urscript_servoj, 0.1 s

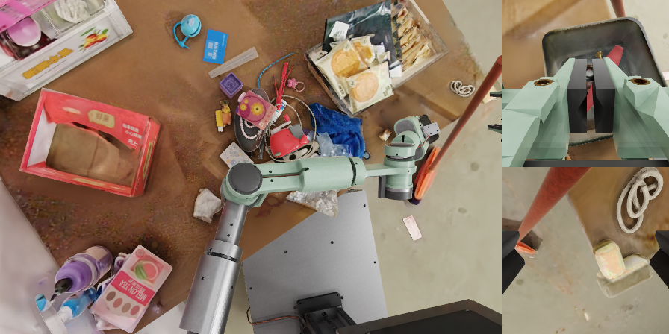R joints 117 -50 -86 -118 53 120 -52, 396 -453 79, 27 -1 -96, 96 -2 27, 75. L joints 18 106 -8 -68 -55 47 -23, 377 -256 53, 11 -62 -78, -98 -18 0, 4. Camera 352 299 960, 1 -10 -100, -17 -98 9
servoj([2.0449, -0.8770, -1.5044, -2.0509, 0.9317, 2.0980, -0.9063]) # right
rq_move(0) # right
servoj([0.3073, 1.8486, -0.1342, -1.1807, -0.9546, 0.8219, -0.3930]) # left
rq_move(243) # left

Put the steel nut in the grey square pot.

servoj([0.3071, 1.8698, -0.1215, -1.1311, -0.9757, 0.7990, -0.3677]) # left
rq_move(255) # left
